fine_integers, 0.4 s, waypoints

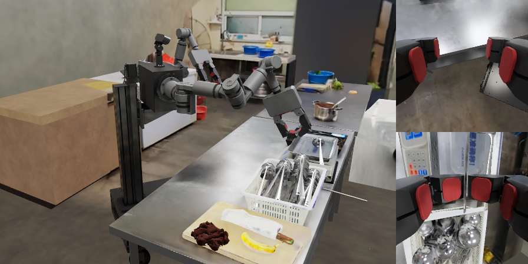R 643 -661 220, 42 -24 -88, 57 -69 46, 1. L 545 196 349, 20 -58 -79, -94 -35 1, 106. Base. Camera -576 -2053 900, 38 86 -34, 91 -40 0
64273,-66120,21971,25385,9751,4459,66,54535,19566,34860,21830,-15146,7367,10600,0,0,0

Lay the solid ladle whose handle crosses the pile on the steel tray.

64470,-65466,21229,25486,9723,4412,0,54543,19585,34856,21818,-15154,7368,10582,0,0,0
